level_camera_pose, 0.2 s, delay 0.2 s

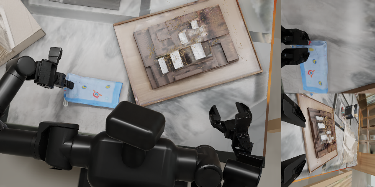R 338 1447 201, -12 57 81, 99 2 14, 82. L -338 1634 304, 17 98 -3, 97 -17 -15, 9. Camera 1703, 0 99 16, 100 0 0
R584862300488557581599502514082 L416908326517598497597483485009

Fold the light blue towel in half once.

L418905326513599498598487485000
